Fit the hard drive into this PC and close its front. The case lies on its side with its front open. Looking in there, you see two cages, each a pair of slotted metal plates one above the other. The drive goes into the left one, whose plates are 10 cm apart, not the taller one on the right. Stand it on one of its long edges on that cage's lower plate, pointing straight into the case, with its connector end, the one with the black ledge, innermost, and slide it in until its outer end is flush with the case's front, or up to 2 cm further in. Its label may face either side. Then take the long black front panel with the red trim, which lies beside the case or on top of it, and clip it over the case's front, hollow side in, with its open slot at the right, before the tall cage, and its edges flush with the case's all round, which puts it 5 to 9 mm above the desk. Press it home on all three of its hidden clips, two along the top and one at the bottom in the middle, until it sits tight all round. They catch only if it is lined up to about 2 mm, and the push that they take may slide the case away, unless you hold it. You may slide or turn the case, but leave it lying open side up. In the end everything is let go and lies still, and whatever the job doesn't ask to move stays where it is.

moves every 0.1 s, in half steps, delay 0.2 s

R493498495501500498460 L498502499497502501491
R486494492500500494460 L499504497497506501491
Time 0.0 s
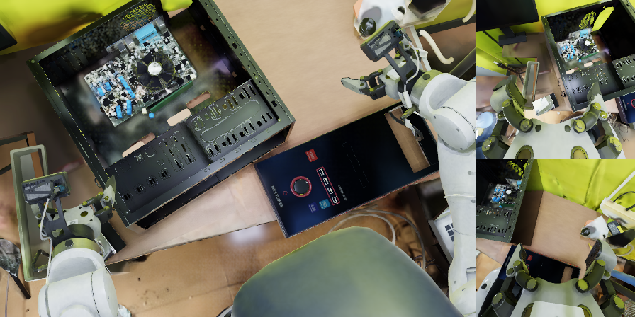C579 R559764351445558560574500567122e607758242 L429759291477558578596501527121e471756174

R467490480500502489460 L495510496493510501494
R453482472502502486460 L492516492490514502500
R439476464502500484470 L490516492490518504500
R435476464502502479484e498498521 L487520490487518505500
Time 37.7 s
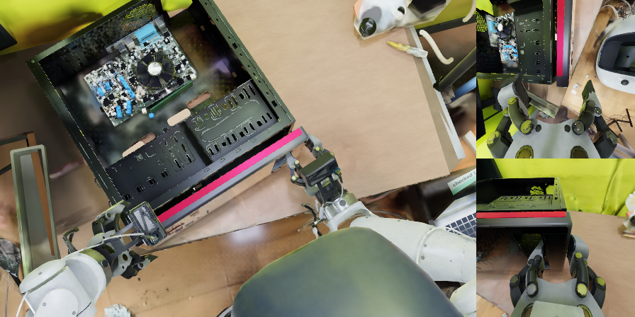C579 R529799319446507584584501555042e626748250 L458776272530583548552527419103e416718166

R494504504 L545508532494498510500
L531518526497498507500
L519532527496496509500
L519524517496500505500
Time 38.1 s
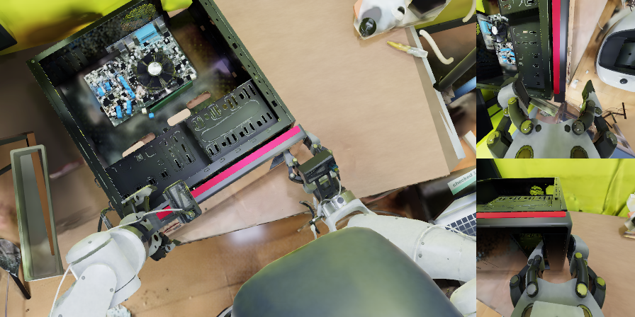C579 R529799320446507584584501555042e625748250 L467779279520588543552527419103e421729179

L508522512
L500528511
L501530507
L501522503
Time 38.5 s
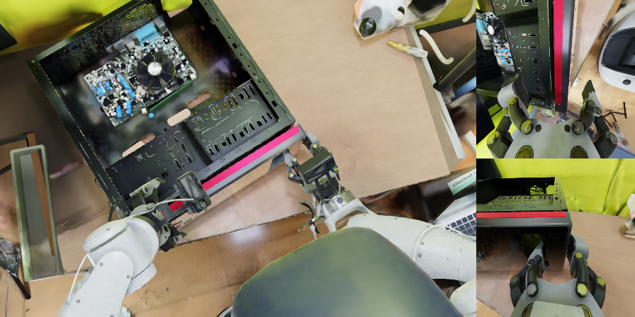C579 R528799320445507584584501555042e625748251 L469784282517589542552528419103e424733184

L501518503
L501518503
L501518503
L501518503
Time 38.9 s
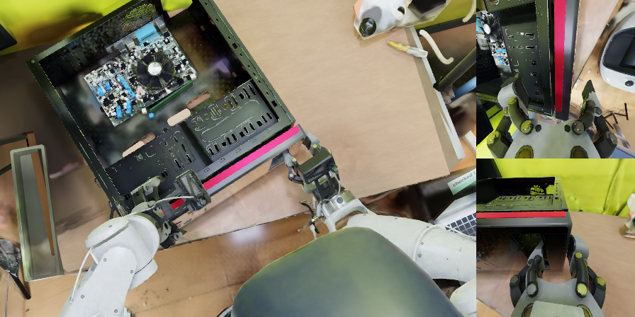C579 R528799320445507584584501555042e625748251 L469788284517589542552528419103e425734185

L502514501
L503512499
L502512501
L502508501
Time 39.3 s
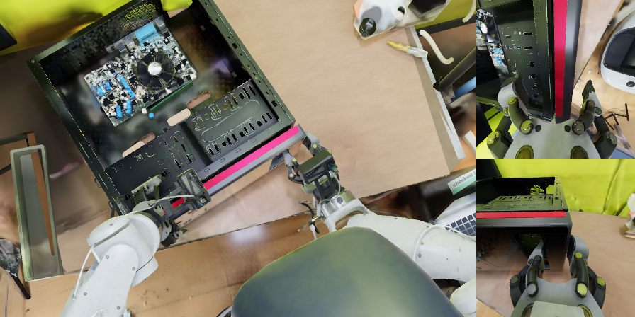C579 R528799320445507583584501555042e625748251 L469791284517589542552528419103e426735185

L503504499
hold
hold
hold
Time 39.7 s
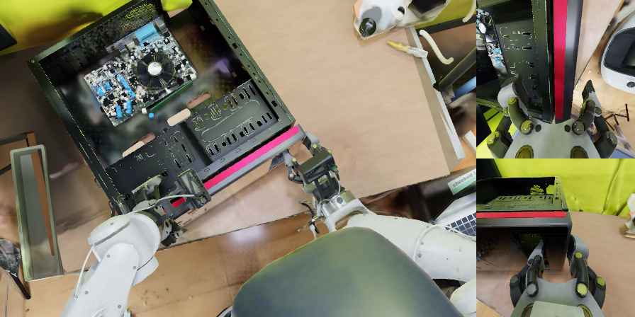C579 R528799320445507583584501555042e625748251 L469792285517589541552528419103e426735185

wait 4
L498502499500500500460
L500502500500500500460
L500500500500500500460
L500500500500500500460
L499498502500498500460
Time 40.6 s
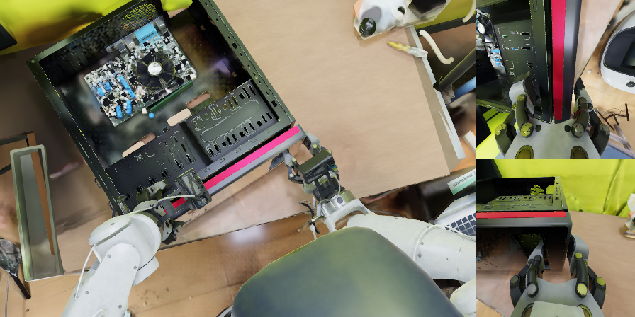C579 R528799320445507584584501555042e625749251 L469792284517590541551527419068e426735185

L500500500500498500460
L501500498498500499460
L501500498498500499460
L500500500500500500460
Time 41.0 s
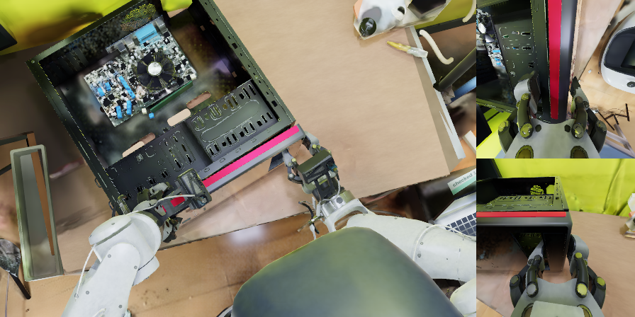C579 R528799320445507583584501555042e624749251 L469792285517590541552528419058e426735186

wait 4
R499500502
R498500504
R497500507
R493500512
R493500512
R494500508
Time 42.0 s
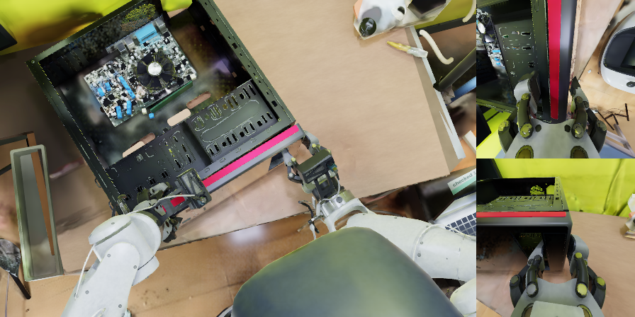C579 R528799320445507583584501555042e624749251 L469792285517590541552527419057e426735186

R496500505
R497500503
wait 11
R499500502501500498522
R500500500501500498522
R507498488500500500519
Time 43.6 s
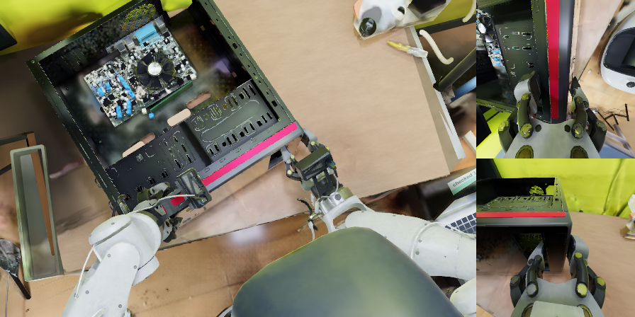C579 R527799321445507583584500555042e624749251 L469792285517590541552528419057e426735186

R517502475
R528506458
R536506445
R520518437492498494460
